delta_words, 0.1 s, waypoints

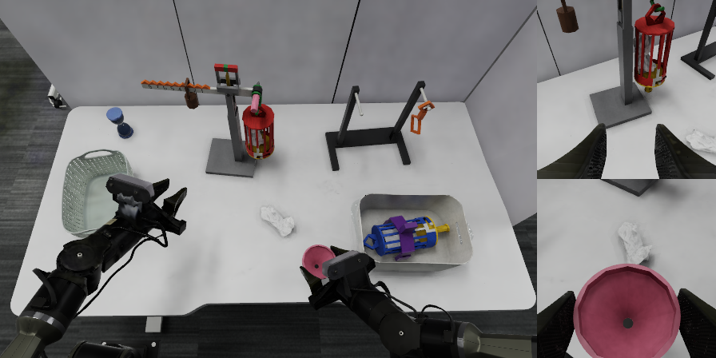R 102 717 183, -48 57 66, 83 5 56, 70. L -184 613 295, 41 46 79, 89 0 -46, 33. Camera 857, 0 89 46, 100 0 0

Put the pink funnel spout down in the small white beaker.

R right 2 down 29 away 4 cw 6 tipright 1 close 40 L up 1 tipaway 0 open 1
